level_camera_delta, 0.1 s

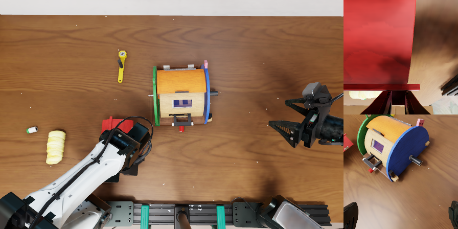R 280 554 189, -69 53 50, 67 21 71, 83. L -222 721 78, -55 84 0, -1 0 -100, 12. Camera 786, 0 95 32, 100 0 0

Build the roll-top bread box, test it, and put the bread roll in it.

R500500500500500500499 L502498501501499499488
